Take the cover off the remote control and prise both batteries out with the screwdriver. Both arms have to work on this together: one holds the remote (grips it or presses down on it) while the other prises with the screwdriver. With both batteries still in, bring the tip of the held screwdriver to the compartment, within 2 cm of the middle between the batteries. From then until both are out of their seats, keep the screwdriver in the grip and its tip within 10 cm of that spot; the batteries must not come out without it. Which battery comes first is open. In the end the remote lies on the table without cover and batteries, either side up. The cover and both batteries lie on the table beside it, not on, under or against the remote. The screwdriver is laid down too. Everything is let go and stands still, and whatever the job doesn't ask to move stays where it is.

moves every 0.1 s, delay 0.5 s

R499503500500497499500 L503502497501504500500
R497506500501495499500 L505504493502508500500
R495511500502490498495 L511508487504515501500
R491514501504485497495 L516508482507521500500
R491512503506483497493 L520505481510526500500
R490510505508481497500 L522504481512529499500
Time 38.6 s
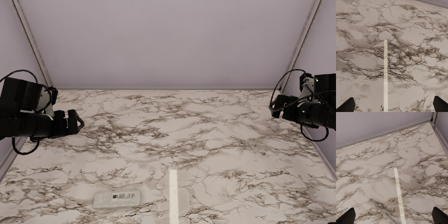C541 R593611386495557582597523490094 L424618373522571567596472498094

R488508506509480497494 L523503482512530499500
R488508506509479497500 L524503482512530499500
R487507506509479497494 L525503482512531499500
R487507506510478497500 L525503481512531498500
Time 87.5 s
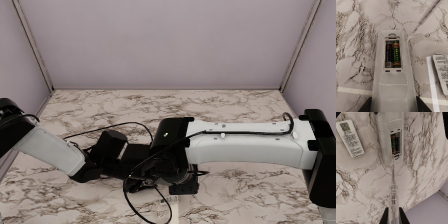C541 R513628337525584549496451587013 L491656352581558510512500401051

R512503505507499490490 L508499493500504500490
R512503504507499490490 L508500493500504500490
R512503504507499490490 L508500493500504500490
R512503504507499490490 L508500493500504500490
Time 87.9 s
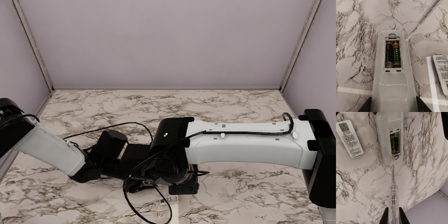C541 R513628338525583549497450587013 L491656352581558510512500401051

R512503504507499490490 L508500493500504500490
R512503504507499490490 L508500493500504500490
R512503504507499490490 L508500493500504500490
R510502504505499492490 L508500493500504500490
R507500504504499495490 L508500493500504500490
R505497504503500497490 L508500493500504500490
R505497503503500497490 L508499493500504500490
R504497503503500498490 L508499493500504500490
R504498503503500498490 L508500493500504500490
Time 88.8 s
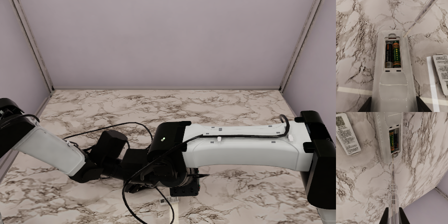C541 R515629338529580552493447585013 L491656352581558510512500401051

R503498503502499498490 L508500493500504500490
R503498503502499498490 L508500493500504500490
R503498503 L508500493500504500490
R503498503502499498490 L508500493500504500490
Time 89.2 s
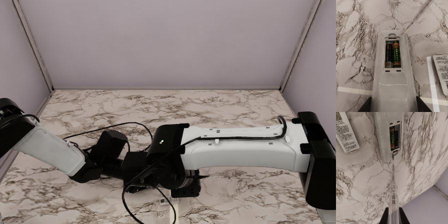C541 R515629338530579553493447584013 L491656352581558510512500401051

R503498503 L508500493500504500490
R503498503 L507500493500504500490
R503498502 L508499493500504500490
R502498502 L508500493500504500490
R501498501 L508500493500504500490
R501498500 L508499493500504500490
L508499493500504500490
L507500493500505500490
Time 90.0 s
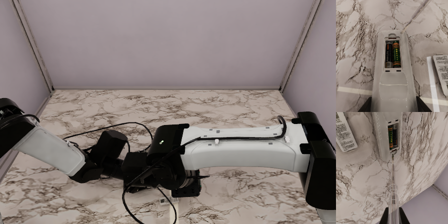C541 R516629338531578554492446584013 L491656352581558510512500401051

L507500493500505500490
L508500493500505500490
R497499503 L508500493500505500490
R493500506500498499490 L508500493500505500490
R491500507 L507500493500505500490
R488499508500497499490 L508500493500505500490
R488499507501498499490 L507500493500505500490
R488499507 L507500493500505500490
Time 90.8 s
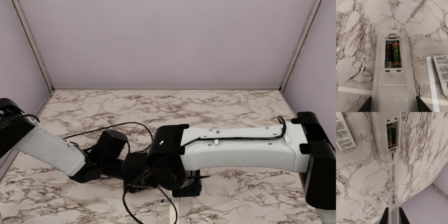C541 R516629339531578554491445583013 L491656352581558510512500401051

R491499506501500500490 L508500493500505500490
R493500505 L508500493500505500490
R495501505 L508499493500505500490
R496500505 L507500493500505500490
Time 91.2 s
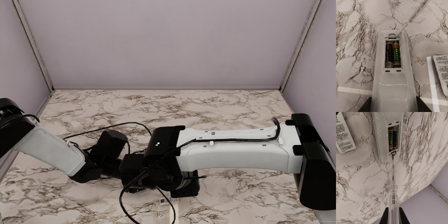C541 R514630339532577555488446583013 L491656352581558510512500401051

R496499505 L507500493500505500490
R496499505 L507500493500505500490
R496499505 L508500493500505500490
R496500504 L507500493500505500490
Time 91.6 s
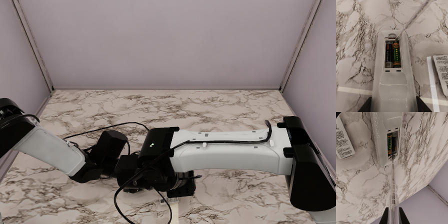C541 R513631340533576556487445583013 L491656352581558510512500401051

R496500505 L507499493500505500490
R496500505 L507500493500505500490
R496499504 L507500493500505500490
R496499504 L507500493500505500490
R496499504 L507500493500505500490
R496499504 L507500493500505500490
R496499504 L508500493500505500490
R496499504 L507500493500505500490
R496499504 L507500493500505500490
R496499503 L507500493500505500490
R497499503 L507500493500505500490
R497499503 L507500493500505500490
R498500505 L507500493500505500490
R498501508500502501490 L508500493500505500490
R499504508 L507500493500505500490
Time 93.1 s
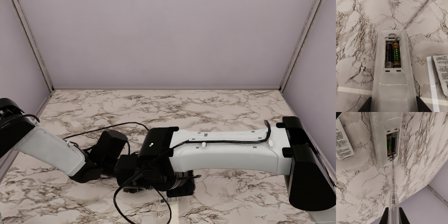C541 R513631340533576556487445583013 L491656352581558510512500401051

R499507508 L507500493500505500490
R500508505 L508500493500505500490
R501509504 L507500493500505500490
R505508503 L507500493500505500490
R508505503 L507500493500505500490
R509504501 L507500492500505500490
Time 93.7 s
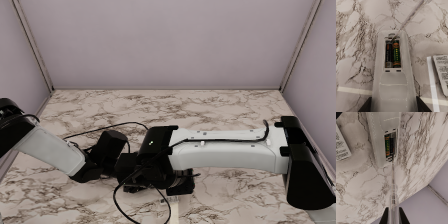C541 R513632342534576555488446583013 L491656352581558510512500401051

R508500500498501503490 L507500492500505500490
R509499500498501503490 L507500492500505500490
R508500500497501502490 L507500492500505500490
R506501500497501501490 L507500492500505500490
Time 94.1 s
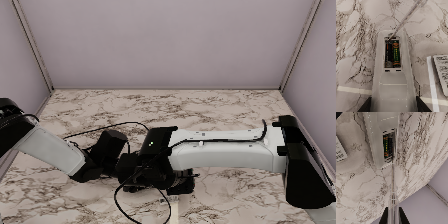C541 R514634343535575557487444582013 L491656352581558510512500401051

R504502501497501501490 L507500492500505500490
R502503501497502501490 L507500492500505500490
R502503501497502501490 L507500492500505500490
R502502501497502501490 L507500492500505500490
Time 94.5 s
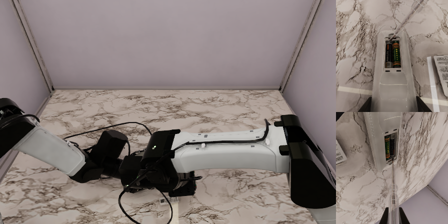C541 R514634343533575557487443581013 L491656352581558510513500401051

R502502501497502501490 L507500492500505500490
R502502501497502501490 L507500492500505500490
R502503501497502501490 L507500492500505500490
R502502501497502501490 L507500492500505500490
R502502501497502501490 L507500492500505500490
R502503501497502501490 L507500492500505500490
R502502501497501501490 L507500492500505500490
R502502501497501501490 L507500492500505500490
R502502501497502501490 L507500492500505500490
R502503501497502501490 L507500492500505500490
R502502501497502501490 L507500492500505500490
R503504501497501502490 L507500492500505500490
R504506502497500502490 L507500492500505500490
R507504505492497507490 L507500492500505500490
R510503509486495511490 L507500492500505500490
R511503510485494514490 L507500492500505500490
R511504509485493515490 L507500492500505500490
R510505505488491514490 L506500490500506500490
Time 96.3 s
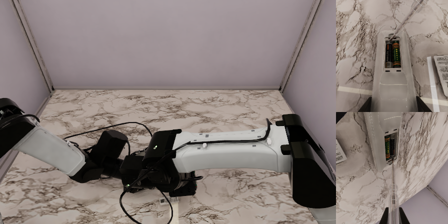C541 R514635343532575558487443581013 L491656352581558510513500401051

R509506503490491513490 L506500489500507500490
R506506501491493510490 L506500489500507500490
R505506501491493510490 L506500489500507499490
R505506501491493510490 L506500489500507500490
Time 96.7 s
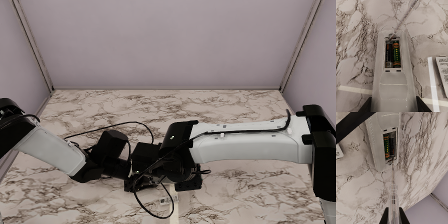C541 R517634346521583552489449585013 L492656353581558512515500401051

R506507502490493512490 L506500489500507499490
R504507502491493511490 L506500489500507499490
R502508500492494508490 L506500489500507499490
R499508498494496505490 L506500489500507500490
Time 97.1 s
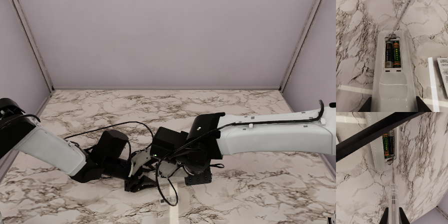C541 R520634348509587549489452587013 L492656353581558512515500401051

R499508496495497503490 L506500489500507500490
R499508496496498503490 L506500489500507499490
R499508496496498503490 L506500489500507499490
R499508495496498503490 L506500489500507499490
